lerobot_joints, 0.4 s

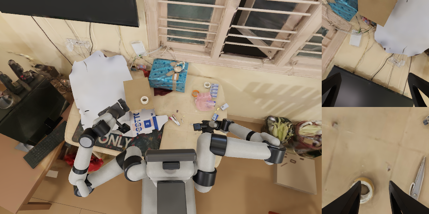R joints -37 94 -65 -130 6 5 -46, 266 -219 98, -6 41 -91, 99 11 -2, 37. L joints 41 73 126 -140 30 -35 -92, 280 254 468, 77 2 -63, -35 85 -40, 89. Camera -153 21 1267, 47 2 -88, -1 -100 -2
{"right_j1.pos": -36.6, "right_j2.pos": 94.4, "right_j3.pos": -65.4, "right_j4.pos": -130.3, "right_j5.pos": 6.5, "right_j6.pos": 4.7, "right_j7.pos": -46.0, "right_grip.pos": 41, "left_j1.pos": 41.3, "left_j2.pos": 73.0, "left_j3.pos": 125.7, "left_j4.pos": -139.9, "left_j5.pos": 29.9, "left_j6.pos": -34.9, "left_j7.pos": -91.9, "left_grip.pos": 99}

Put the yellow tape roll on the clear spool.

{"right_j1.pos": -34.0, "right_j2.pos": 94.9, "right_j3.pos": -66.3, "right_j4.pos": -127.3, "right_j5.pos": 4.0, "right_j6.pos": -0.7, "right_j7.pos": -43.3, "right_grip.pos": 82, "left_j1.pos": 41.3, "left_j2.pos": 73.0, "left_j3.pos": 125.7, "left_j4.pos": -139.9, "left_j5.pos": 29.9, "left_j6.pos": -34.9, "left_j7.pos": -91.9, "left_grip.pos": 99}
